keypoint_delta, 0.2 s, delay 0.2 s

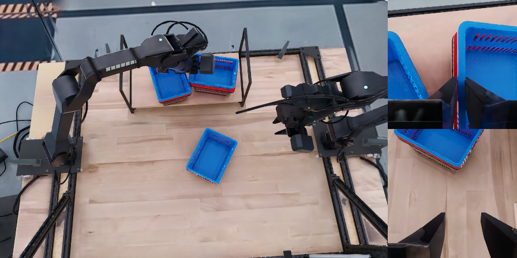R 235 774 295, -51 86 -4, -6 1 100, 30. L -16 833 538, 28 87 41, 96 -23 -17, 5. Camera 966, -1 94 35, 100 1 0

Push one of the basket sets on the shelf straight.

R500500500500500496499500505 L494485493525498487478506505
